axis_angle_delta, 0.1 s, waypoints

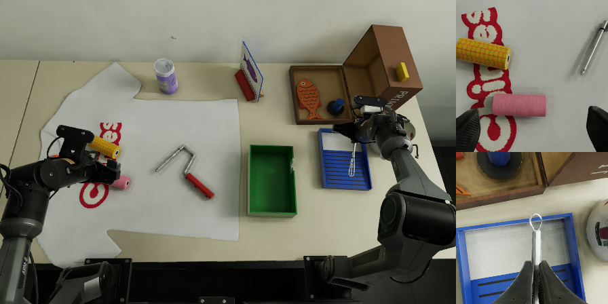R 385 -416 106, 38 -18 -91, -22 -97 10, 6. L 263 296 188, 46 -10 -88, -22 -97 0, 88. Camera 2 -1 874, 39 -3 -92, -2 -100 3

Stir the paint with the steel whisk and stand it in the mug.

right position: 1.6 -0.4 1.9; rotation: -0.34 -0.93 0.13 12.4; gripper: 0.0
left position: 0.0 0.0 0.0; rotation: -0.62 -0.20 0.76 0.4; gripper: 8.8
